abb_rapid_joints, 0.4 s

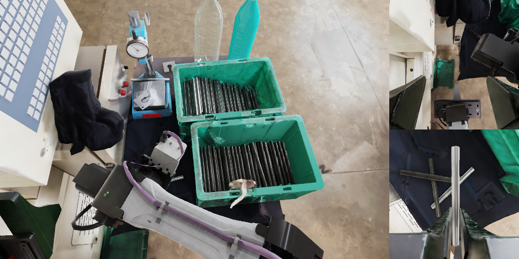R joints 62 112 94 -70 38 96, 247 73 124, 55 -27 -79, -54 -84 -9, 10. L joints 8 48 93 -81 7 5, 155 234 369, 81 -1 -59, -1 -100 0, 87. Camera 107 -10 706, 43 -2 -90, -5 -100 0
T_ROB_R: MoveAbsJ [62.2,112.4,94.4,-70.1,37.7,95.8], vmax, fine, tool0;
T_ROB_R: g_MoveTo 10.1;
T_ROB_L: MoveAbsJ [7.9,48.3,92.7,-80.6,6.6,5.1], vmax, fine, tool0;
T_ROB_L: g_MoveTo 86.8;

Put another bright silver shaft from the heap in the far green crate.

T_ROB_R: MoveAbsJ [51.8,105.5,98.7,-63.1,36.9,63.4], vmax, fine, tool0;
T_ROB_R: g_MoveTo 0.0;
T_ROB_L: g_MoveTo 87.0;
